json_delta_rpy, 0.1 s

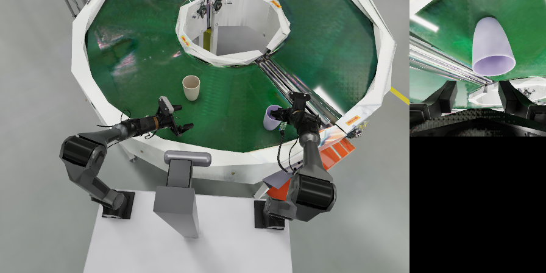R 359 -347 169, 64 -1 -77, 8 99 6, 56. L 335 64 144, 51 -79 -35, 84 55 -2, 85. Camera -187 -41 987, 46 2 -89, 6 -100 1

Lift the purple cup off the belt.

{"right": {"position": {"x": 7.2, "y": -0.8, "z": -3.7}, "rotation": {"roll": -0.1, "pitch": -0.1, "yaw": 0.0}, "grip": 0.65}}
